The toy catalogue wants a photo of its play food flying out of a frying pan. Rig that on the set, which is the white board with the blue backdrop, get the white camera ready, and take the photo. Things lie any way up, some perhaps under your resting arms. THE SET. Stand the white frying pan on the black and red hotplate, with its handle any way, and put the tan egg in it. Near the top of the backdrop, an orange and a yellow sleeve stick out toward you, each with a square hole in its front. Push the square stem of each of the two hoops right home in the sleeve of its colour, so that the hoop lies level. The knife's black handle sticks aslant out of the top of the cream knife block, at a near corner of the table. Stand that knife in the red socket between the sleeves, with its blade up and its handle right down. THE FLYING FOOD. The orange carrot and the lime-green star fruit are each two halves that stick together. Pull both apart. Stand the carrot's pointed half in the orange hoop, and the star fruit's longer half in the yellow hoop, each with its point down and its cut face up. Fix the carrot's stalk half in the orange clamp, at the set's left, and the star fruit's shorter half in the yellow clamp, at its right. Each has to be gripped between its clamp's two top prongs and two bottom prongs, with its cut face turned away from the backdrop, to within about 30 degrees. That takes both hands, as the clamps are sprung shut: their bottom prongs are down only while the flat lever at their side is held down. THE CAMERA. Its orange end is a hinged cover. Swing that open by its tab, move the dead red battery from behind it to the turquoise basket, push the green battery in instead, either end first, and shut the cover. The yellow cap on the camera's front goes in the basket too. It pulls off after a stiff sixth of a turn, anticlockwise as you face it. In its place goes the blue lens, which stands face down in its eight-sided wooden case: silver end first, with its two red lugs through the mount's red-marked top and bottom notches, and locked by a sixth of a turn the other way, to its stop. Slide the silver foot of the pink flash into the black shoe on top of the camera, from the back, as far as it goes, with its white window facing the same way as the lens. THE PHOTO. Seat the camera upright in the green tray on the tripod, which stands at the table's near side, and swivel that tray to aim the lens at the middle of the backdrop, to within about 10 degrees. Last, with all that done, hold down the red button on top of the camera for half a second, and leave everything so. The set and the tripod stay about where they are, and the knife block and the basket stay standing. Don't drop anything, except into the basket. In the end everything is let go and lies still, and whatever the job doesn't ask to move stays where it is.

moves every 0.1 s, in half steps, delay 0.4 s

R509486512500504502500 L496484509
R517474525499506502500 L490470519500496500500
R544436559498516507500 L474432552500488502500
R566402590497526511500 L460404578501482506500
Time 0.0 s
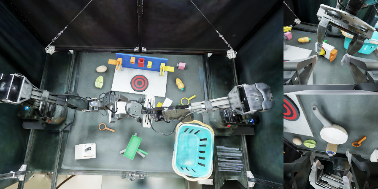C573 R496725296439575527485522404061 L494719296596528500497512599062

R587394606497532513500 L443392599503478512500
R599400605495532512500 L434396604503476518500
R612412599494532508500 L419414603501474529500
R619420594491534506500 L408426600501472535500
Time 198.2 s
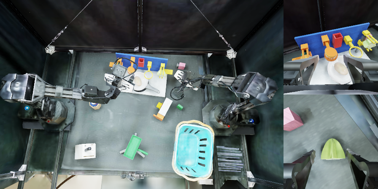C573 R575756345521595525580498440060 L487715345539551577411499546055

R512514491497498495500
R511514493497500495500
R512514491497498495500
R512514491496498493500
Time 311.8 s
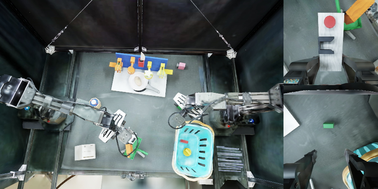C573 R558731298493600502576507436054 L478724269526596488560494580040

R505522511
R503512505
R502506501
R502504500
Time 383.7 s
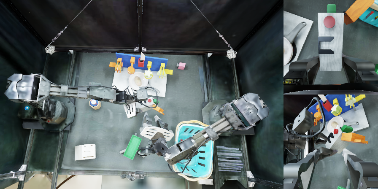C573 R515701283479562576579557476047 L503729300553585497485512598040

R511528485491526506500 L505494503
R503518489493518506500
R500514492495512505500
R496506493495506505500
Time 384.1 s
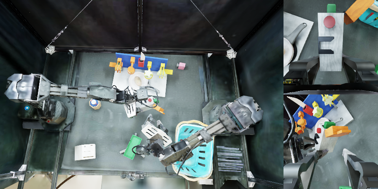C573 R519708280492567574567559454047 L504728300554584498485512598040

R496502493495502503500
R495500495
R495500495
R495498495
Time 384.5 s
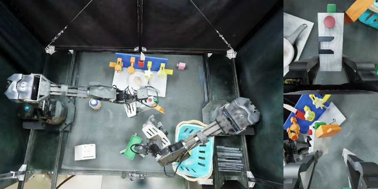C573 R520710280497568573562559448047 L504728300554584498485512598040

R495500495
R494498493
R495498495
R495500495
R494500493
R495500495
R493500496
R495500495
R492500494
R495498495
R495498495
R495500495
R494500493
R495500495
R495498495
R494498493
R494500493
R495500495
R493500496
R495500495
R494500493497502503460
R492500494497502505460
R494500501497502505466
R497504505497502505486
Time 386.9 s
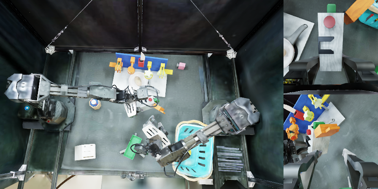C573 R520710280497568573562558448047 L504728300554584498485512598040

R501510520
R506514533
R512510540496500507500
R516504539494496508500
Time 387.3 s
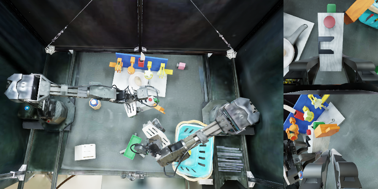C573 R520711280498569573562558447000 L504728300554584498485512598040

R524492531479468507500
R533482525467444506500
R533478525457432509500
R533482531457430509500
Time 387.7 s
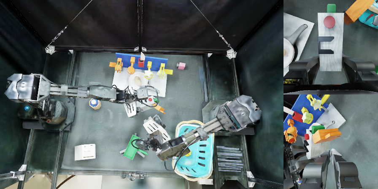C573 R522714286497569572562558447000 L504728300554584498485512598040

R525488543456432507500 L499502494
R517492549456434507500 L498502490
R503500553456438507500 L499502488
R493504555456440507500 L499504488
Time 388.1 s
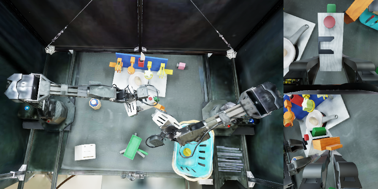C573 R528711291471582549580549466000 L504727302555584498483513598040

R483510548456446507500 L498502486
R475512539456454507500 L499502488
R468512527460458504500 L500502485
R461508518464462505500 L501500487
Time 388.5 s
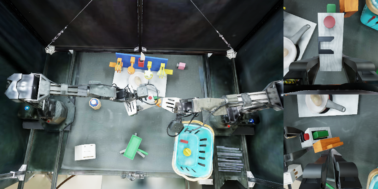C573 R531710300458590511591542497000 L504727302554584499483513598040

R463506509474476504500 L499502488
R468502502483490504500 L502500491
R472500497490498502500 L500502492
R474498494493502504500 L500500494
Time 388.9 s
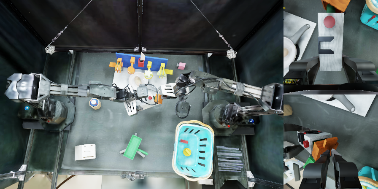C573 R529713307460589480588544517000 L504728302554584498483513598040

R476496496495502503500 L501500496
R478498495495502505500 L501500496
R478494495495502505500 L501500496
R478496495495502505500 L503500497
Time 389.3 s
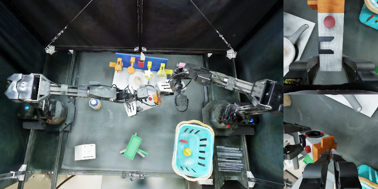C573 R527714308461588473587544520000 L504728301554584498484513598040

R480494493495504505500 L503500497
R480496493495504505500 L503500495
R478494495495502505500 L503498497
R480496495495504505500 L503500497
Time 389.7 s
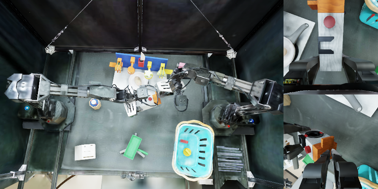C573 R527714308462588472587544520000 L504728301554584498484512598040

R480496495495504505500 L503498497
R478494495495504505500 L503500497
R483492496495504505500 L503500497
R489490497495504505500 L503500497
R498484499495504505500 L503500497
R508480498495504505500 L503498495
R513480501497502505500
R515484500 L498504499
R512488499 L490498492497498503490
R508490498 L481492484495494503490
R504492499496504501500 L454480448484484508490
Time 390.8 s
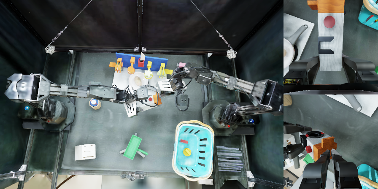C573 R529712309460588472587545520000 L504727300555584498485512598040

R500494498496504501500 L430472419477474514490
R498496499497504503500 L418474395472466521490
R495496497495504503500 L418478389473460523490
R495496497495504503500 L431488390476452527490
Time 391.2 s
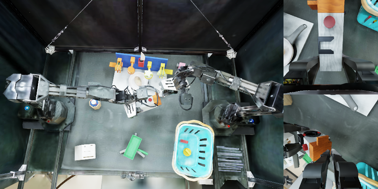C573 R532710309460588472587545520000 L502725297555584497480517597040

R493498498494504501500 L446492392480448526490
R493498496 L470498398486450524490
R493498496 L487506402491452521490
R493498498 L501516415497456519490
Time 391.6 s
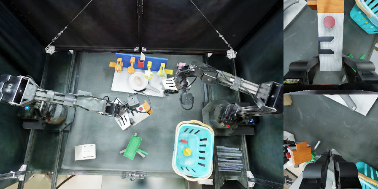C573 R532710309460588472587546520000 L490719277546589493453531583040

R491498498 L509520423500460515490
R493498498 L511524437503466512490
R493498496 L511526446504472509490
R491496498 L511526462504478507490
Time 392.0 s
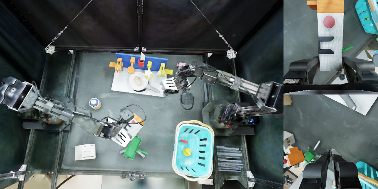C573 R532710309461588472587545520000 L487718257537593497427532561040

R493498498 L509524471506482507490
R491498498 L506520484505488505490
R491498498 L507516494505492503490
R491498498 L503512503505494503490
